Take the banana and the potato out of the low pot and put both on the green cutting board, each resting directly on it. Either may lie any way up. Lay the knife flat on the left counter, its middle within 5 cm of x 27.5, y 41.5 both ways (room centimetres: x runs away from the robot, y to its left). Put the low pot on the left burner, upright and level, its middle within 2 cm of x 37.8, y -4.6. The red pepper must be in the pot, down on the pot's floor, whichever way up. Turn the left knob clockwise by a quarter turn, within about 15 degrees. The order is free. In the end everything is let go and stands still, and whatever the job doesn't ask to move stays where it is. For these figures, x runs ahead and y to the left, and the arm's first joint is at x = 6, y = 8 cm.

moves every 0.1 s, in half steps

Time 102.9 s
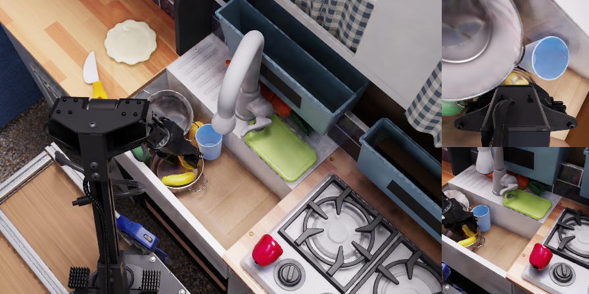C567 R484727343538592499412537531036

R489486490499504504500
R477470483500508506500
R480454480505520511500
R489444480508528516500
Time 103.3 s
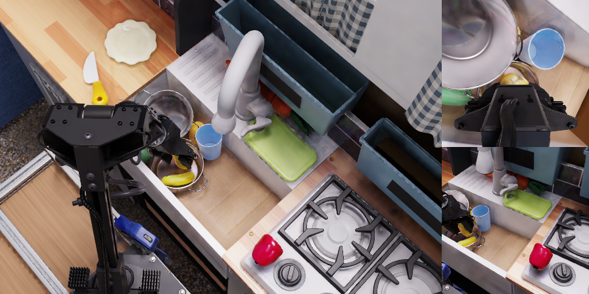C567 R481722342531595498413530540036

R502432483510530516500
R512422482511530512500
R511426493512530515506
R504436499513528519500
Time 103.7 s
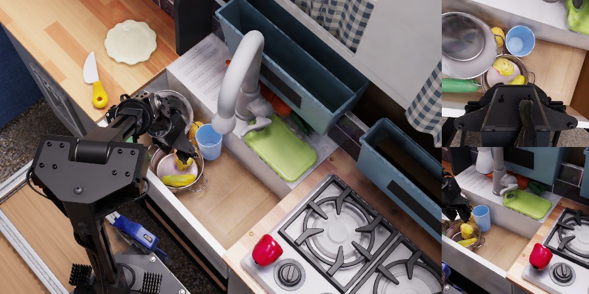C567 R482709339520598499421516559031

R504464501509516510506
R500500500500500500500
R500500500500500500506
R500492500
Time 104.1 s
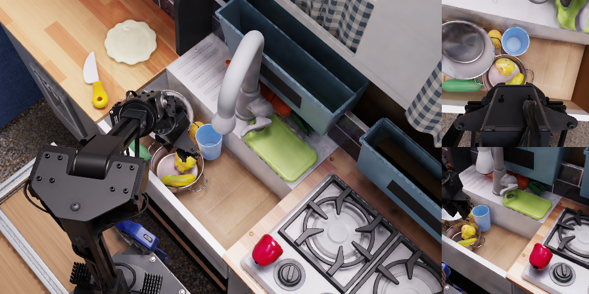C567 R483706339517599500423513562027

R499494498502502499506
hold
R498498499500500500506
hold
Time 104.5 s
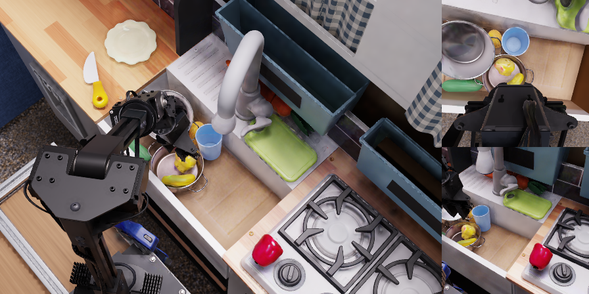C567 R483706339517599500423513562022

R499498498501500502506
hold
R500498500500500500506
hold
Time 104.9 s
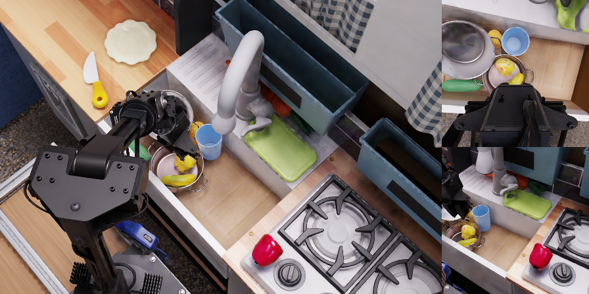C567 R483706339517599500423513562018

R500500500500500500506
hold
R500500500500500500506
hold
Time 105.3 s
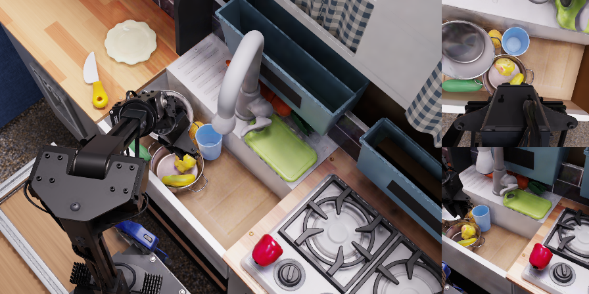C567 R483706339517599500423513562014

R500500500500500500506
hold
R500500500500500500506
hold
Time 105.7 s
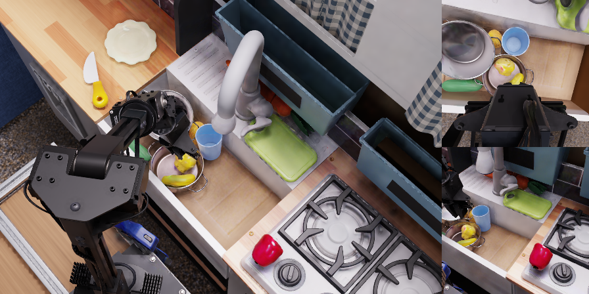C567 R483706339517599500423513562010

R500500500500500500506
hold
R500500500500500500506
hold
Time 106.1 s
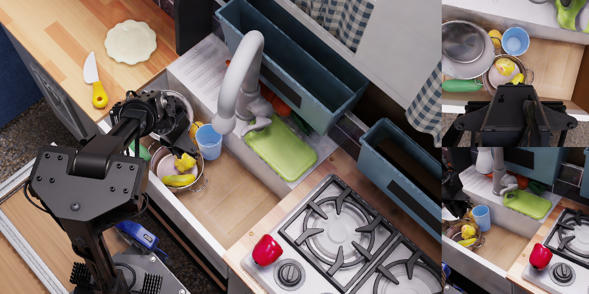C567 R483706339517599500423513562006

R500500500500500500506
hold
R500500500500500500506
hold
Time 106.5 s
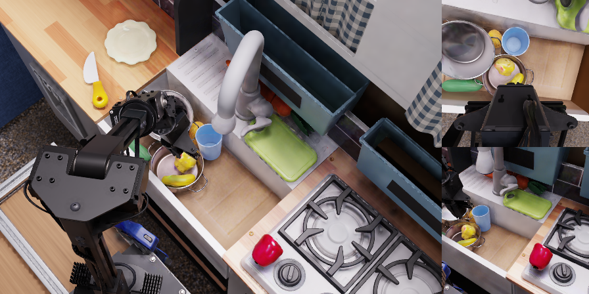C567 R483706339517599500423513562002

R500500500500500500506
hold
R500500500500500500506
hold
R477488506500500500540
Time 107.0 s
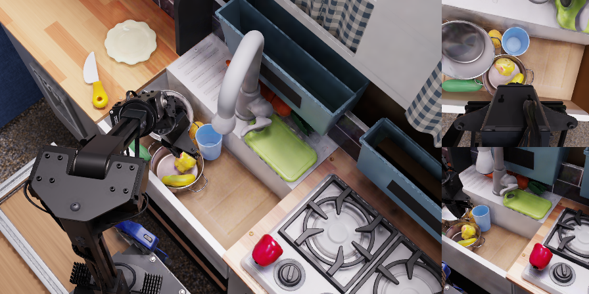C567 R482706338517598500423514562006

R454476512500500500540
R443472513500498500540
R448470516502498501521
R458474513502498501509
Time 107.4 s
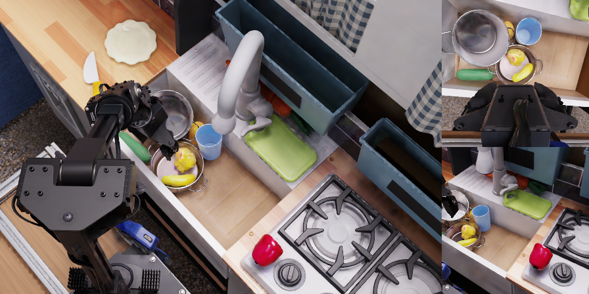C567 R474702340518598498423515562051

R466480513
R471484510
R475486509
R479488508
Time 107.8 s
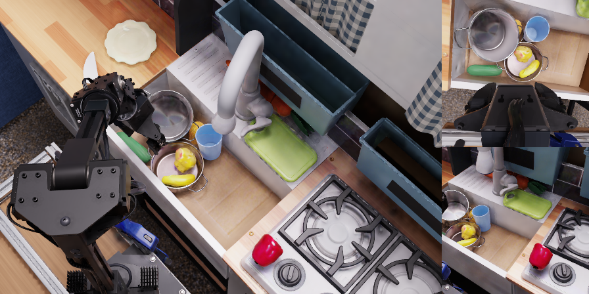C567 R469699341518598499422515561052

R481488507
R483488505
R483488505
R481488507
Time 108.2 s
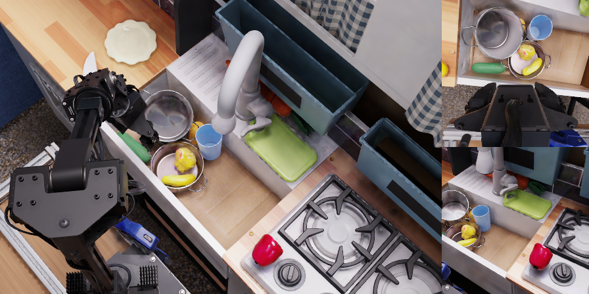C567 R466698342518598499422515561052

R485492506
R491494504
R496496501
R496496501
R496496501
R496498501
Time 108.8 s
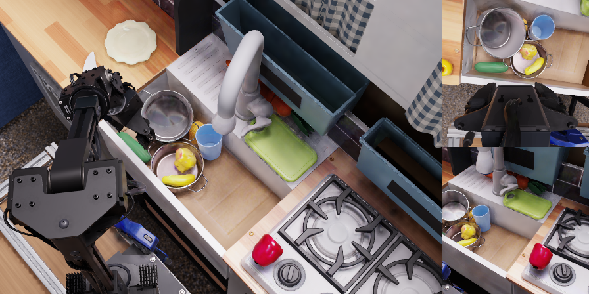C567 R465697342518598499422514561052

R496498501
hold
hold
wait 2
R516522492499496496496
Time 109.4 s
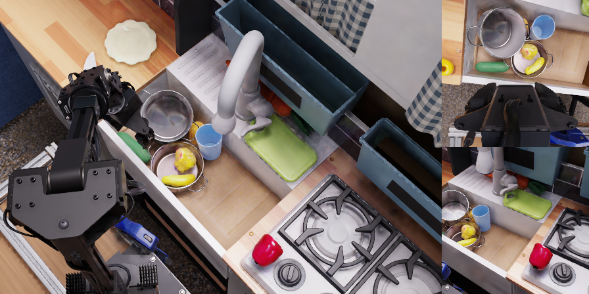C567 R465697343517598500422514561052

R532548481500494492500
R541560477499492490500
R535548474494494491500
R530552482496492491500
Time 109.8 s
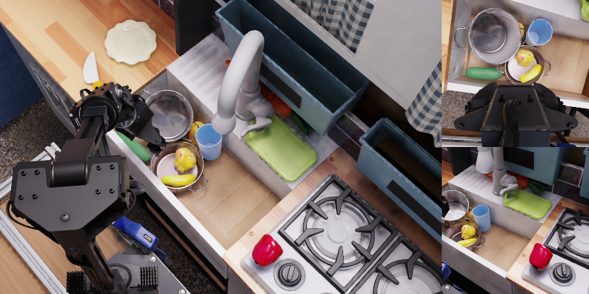C567 R470703342522597505420515558049

R536564488499488490500
R539572482495488489500
R528554482496492493500
R521544492497492495500
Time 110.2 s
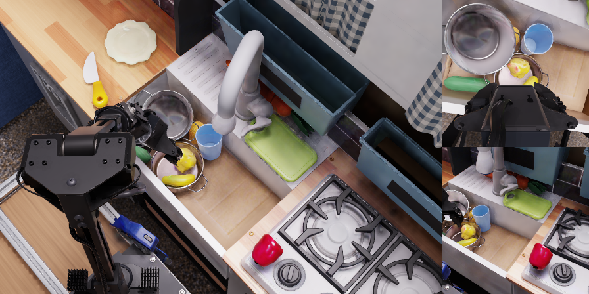C567 R476714341528596509418519553049

R519542501498492494500
R515540502498494494500
R513532503499494496500
R511528501498494499500
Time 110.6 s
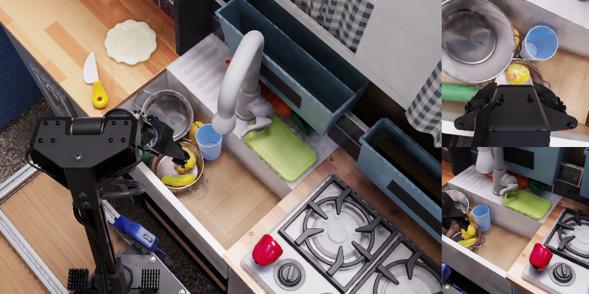C567 R478720342531595510417522551049

R510524499498494499500
R508522498
R506518500499496498500
R508518500
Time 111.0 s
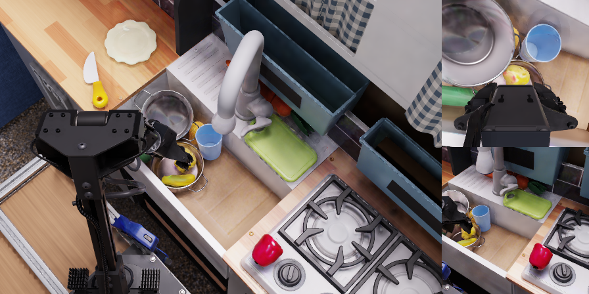C567 R479723342532594511416523549049

R508520498
R508518498
R504512499
R503508497
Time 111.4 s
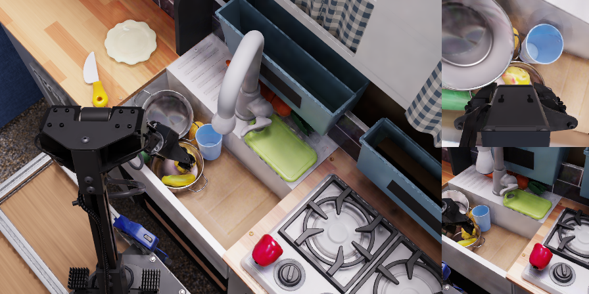C567 R480724342532594510416523549049

R501508498
R501508498
R501508498
R501504498
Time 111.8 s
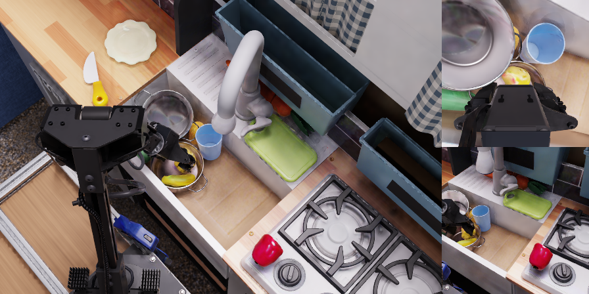C567 R480725342532594510416523549049

hold
hold
R506516500
R513528503498498499500
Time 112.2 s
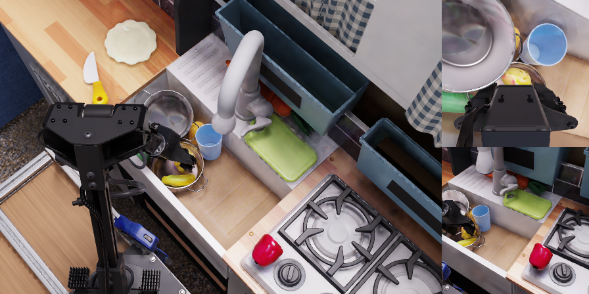C567 R481727342532594510415524548049

R510520499
R506512500
R505510505
R505508505501502502495
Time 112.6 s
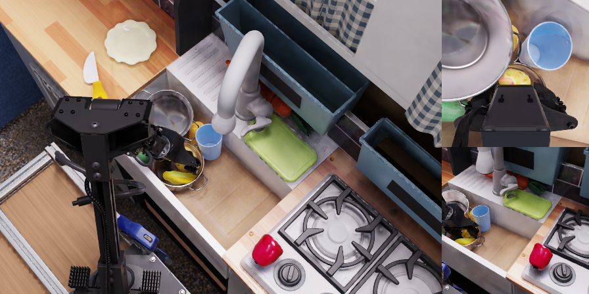C567 R483730343533594510415524547048

R503506503
R502502501500502500495
R500502500498502501495
R500500500500502500495
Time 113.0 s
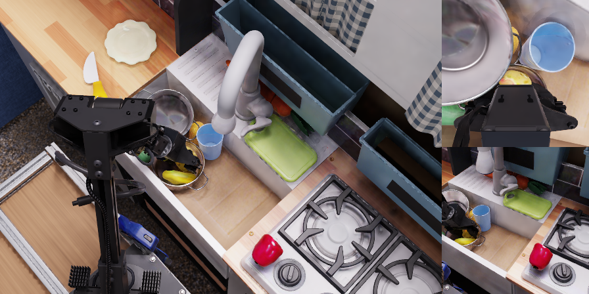C567 R483730343532594510415524547042

R500500500500500500495
R500500500500500500495
R500500500500502500495
R500500500500500500508
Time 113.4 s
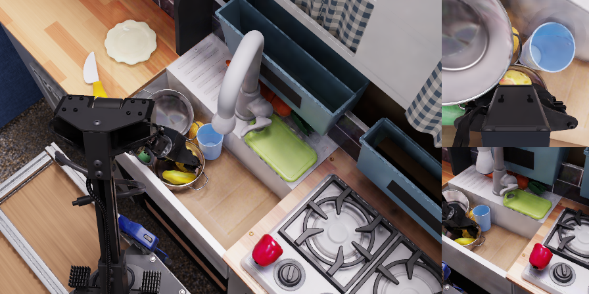C567 R483730343532594510415524547040

R499492502495488505500
R497482505490478511500
R496484499489478513500
R494490493487478514500
